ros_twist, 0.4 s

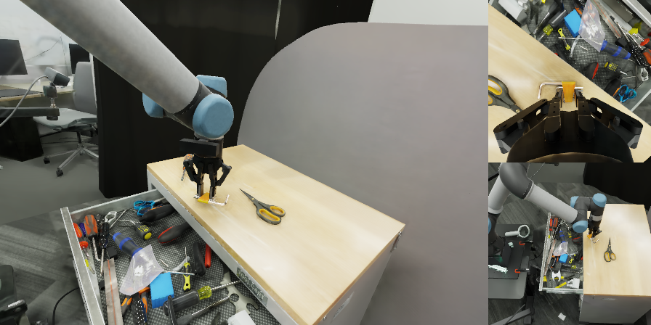R 635 120 34, -6 -7 -100, -62 79 -2, 24. Camera 318 -375 390, 61 68 -41, 77 -64 9

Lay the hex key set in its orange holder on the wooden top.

twist: {linear: {x: 0.000, y: 0.000, z: -0.003}, angular: {x: 0.00, y: 0.00, z: 0.00}}
gripper: {position: 0.004}
